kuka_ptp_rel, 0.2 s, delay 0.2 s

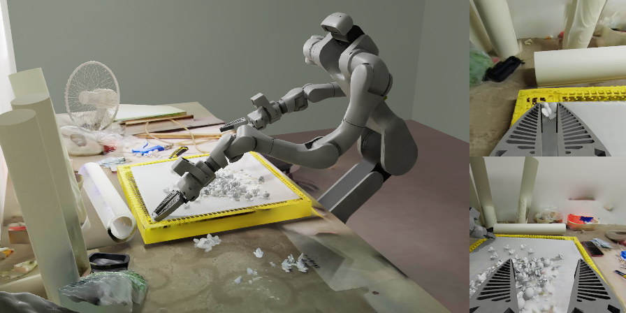R joints -127 3 9 -163 4 -17 6, 341 -265 209, 93 -1 -36, 0 -100 2, 119. L joints 32 -6 15 -91 -17 57 26, 713 72 64, 77 -2 -64, -3 -100 -1, 28. Camera 1035 1678 867, -33 -88 -34, -94 35 0

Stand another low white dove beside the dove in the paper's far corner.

L: PTP_REL {A1 0.14, A2 -0.02, A3 -0.13, A4 -0.08, A5 -0.17, A6 -0.21, A7 -0.02}
L: GRIP(38.4)
